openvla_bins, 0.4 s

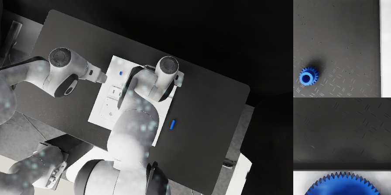R 81 -103 888, 0 5 100, 94 35 -2, 43. L -281 -116 829, 0 5 100, 93 37 -2, 38. Camera 910, 0 -5 -100

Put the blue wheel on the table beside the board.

127 129 121 127 128 128 0 169 148 126 128 128 128 124
